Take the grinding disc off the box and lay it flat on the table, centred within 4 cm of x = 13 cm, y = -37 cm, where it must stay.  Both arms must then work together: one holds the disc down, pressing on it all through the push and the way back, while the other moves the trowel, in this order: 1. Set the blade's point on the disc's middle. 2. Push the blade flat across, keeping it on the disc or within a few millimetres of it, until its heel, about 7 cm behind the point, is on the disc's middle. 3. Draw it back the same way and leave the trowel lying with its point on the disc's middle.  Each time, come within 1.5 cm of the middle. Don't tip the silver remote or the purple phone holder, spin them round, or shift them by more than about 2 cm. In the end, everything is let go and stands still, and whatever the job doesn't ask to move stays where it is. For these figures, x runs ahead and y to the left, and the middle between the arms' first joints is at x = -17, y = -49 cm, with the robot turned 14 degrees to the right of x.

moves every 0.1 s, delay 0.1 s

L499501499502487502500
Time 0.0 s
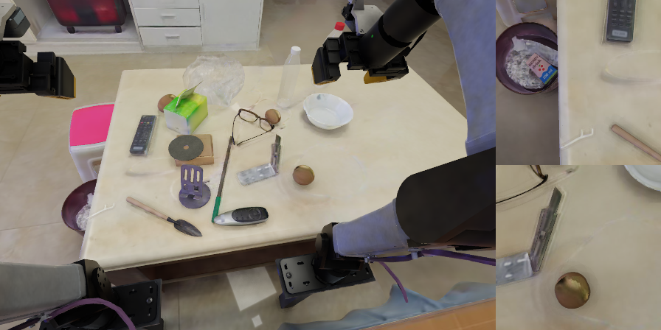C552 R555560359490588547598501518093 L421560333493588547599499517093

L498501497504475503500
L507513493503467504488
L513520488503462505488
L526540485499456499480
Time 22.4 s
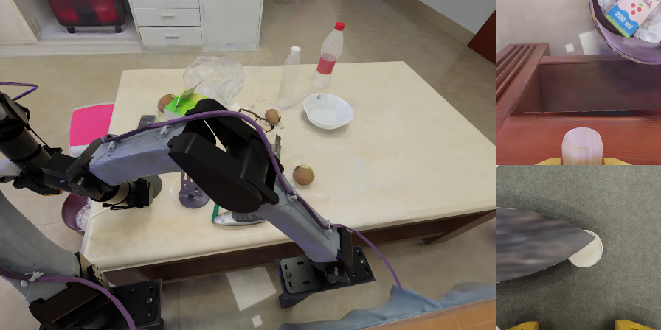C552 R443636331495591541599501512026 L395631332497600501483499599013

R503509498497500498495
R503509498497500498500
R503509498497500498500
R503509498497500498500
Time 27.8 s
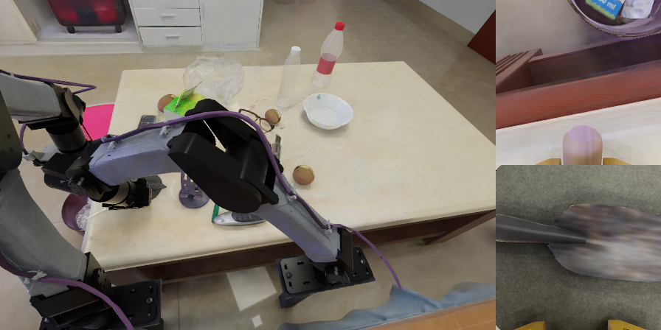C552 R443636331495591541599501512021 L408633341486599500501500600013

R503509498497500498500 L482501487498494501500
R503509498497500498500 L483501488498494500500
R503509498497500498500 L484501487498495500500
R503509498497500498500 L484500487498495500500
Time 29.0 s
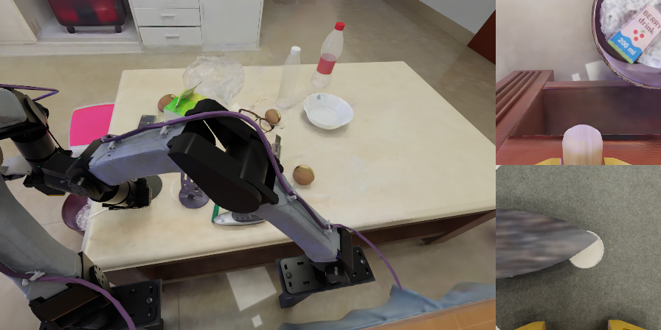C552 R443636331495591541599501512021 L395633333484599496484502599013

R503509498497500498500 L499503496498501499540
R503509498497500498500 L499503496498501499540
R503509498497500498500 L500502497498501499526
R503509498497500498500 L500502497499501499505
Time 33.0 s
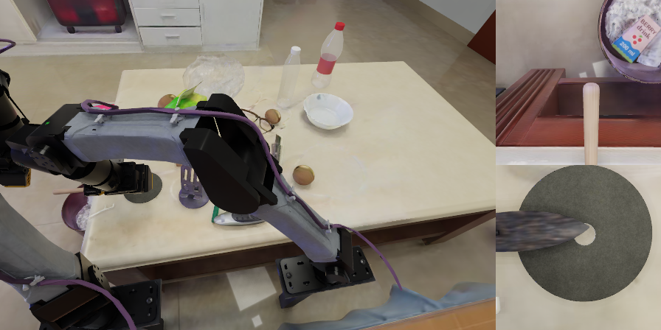C552 R442619329498592538599497512069 L390611331485599493484505599070

R500483502501500503500 L500496500
R499490502
R499498502
R501503502
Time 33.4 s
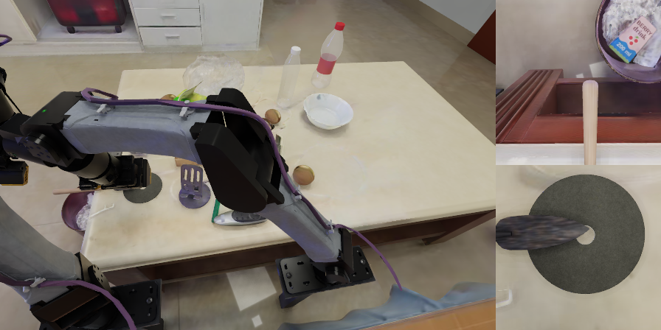C552 R442613329495592539599501512069 L390609331484599494484504599070

R501504502
R501504501
R501504501
R501504501
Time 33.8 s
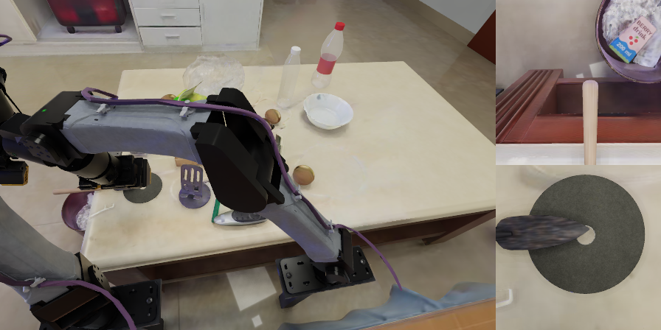C552 R442613329495592539599501512069 L390609331484599494484504599070

R501504501
R501503501
R500504501
R500503501
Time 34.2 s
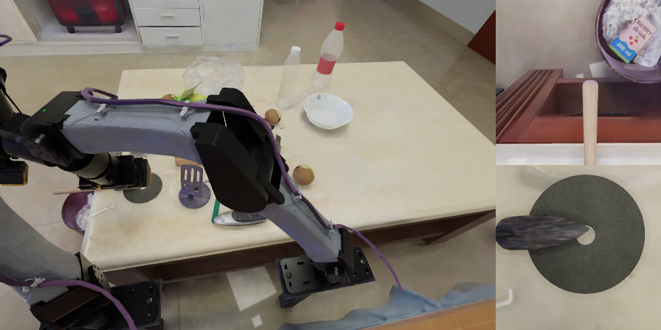C552 R442613329495592539599501512069 L390609331484599494484504599070

R500503501
R501503501
R500503501
R500503500
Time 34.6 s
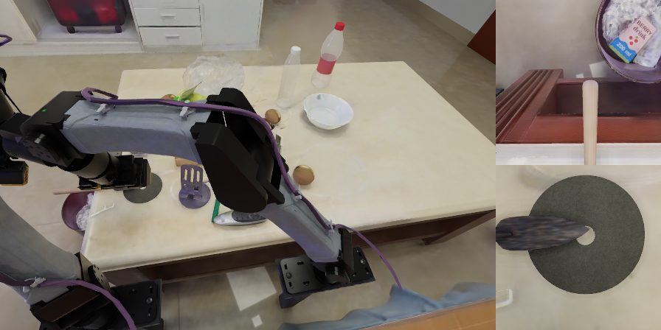C552 R442613329495592539599501512069 L390609331484599494484504599070

R500503500
R500503500
R500503500
R500503500
R500503500
R500503500
done
